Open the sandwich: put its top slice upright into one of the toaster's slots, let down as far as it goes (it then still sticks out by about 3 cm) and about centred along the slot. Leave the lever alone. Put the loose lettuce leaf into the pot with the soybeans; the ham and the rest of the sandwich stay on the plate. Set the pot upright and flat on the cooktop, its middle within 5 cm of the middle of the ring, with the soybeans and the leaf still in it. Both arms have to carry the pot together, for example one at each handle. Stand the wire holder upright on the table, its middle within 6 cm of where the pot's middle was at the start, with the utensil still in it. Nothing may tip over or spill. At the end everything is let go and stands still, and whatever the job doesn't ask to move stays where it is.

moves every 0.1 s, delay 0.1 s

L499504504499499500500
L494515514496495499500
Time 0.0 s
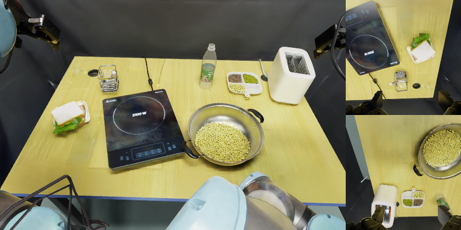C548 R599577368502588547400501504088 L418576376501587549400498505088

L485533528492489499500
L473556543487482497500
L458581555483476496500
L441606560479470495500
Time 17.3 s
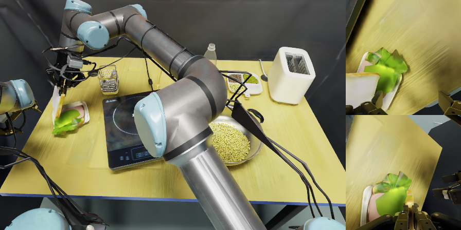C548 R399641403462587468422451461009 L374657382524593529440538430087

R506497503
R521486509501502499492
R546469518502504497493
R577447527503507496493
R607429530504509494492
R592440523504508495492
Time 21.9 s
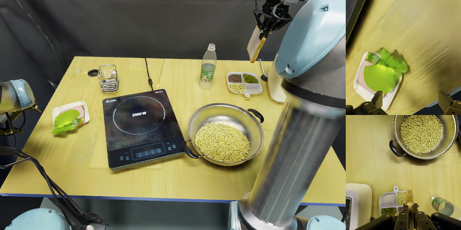C548 R591603439492600499401492511009 L374657382524593529440538430087

R639518521500510492492
R619515516500509493492
R605514511500508494492
R569509506500505496492
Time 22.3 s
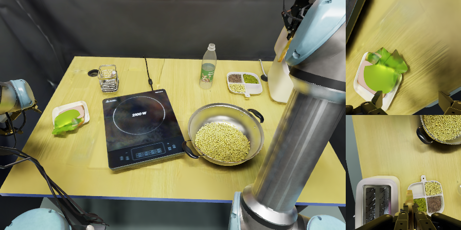C548 R619607444498600500402498518009 L374657382524593529440538430087

R542506503500503498492
R523504502
R511503501
R505502501
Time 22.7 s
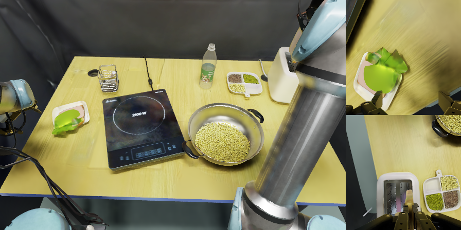C548 R629608444500600500402500520009 L374657382524593529440538430087

R503501501
hold
hold
hold
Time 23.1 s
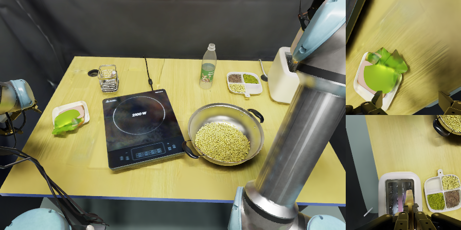C548 R630608445500600500402500520009 L374657382524593529440538430087

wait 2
R500506498
R500511496
R501517495
R501520495
R501521496
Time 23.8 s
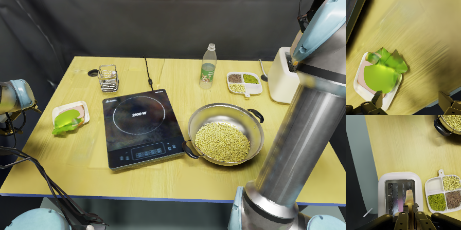C548 R630612444499600499402500520009 L374657382524593529440538430087

R500522497
R500523498
R500523498
R500523499
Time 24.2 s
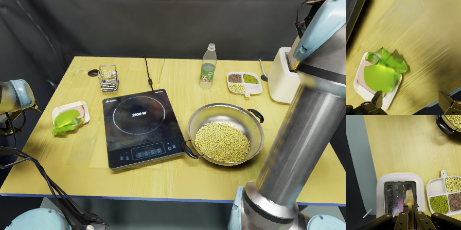C548 R631617444499600500402500520009 L374657382524593529440538430087

R500523499
R500523499
R500524499
R500525499
